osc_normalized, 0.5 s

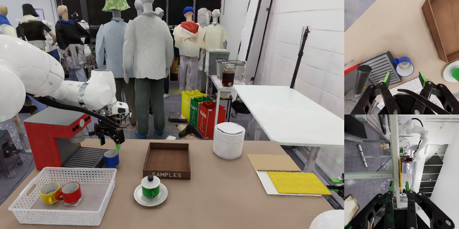R 474 -692 5, 3 100 1, 0 -1 100, 34. L 580 244 100, -1 0 -100, -48 -88 0, 82. Camera -240 -25 624, 92 0 -40, 1 -100 1

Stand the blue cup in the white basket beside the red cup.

[0.001, 0.004, -0.006, 0.001, 0.003, 0.002, 0.17, -0.017, 0.001, -0.110, 0.000, 0.000, 0.000, -0.99]
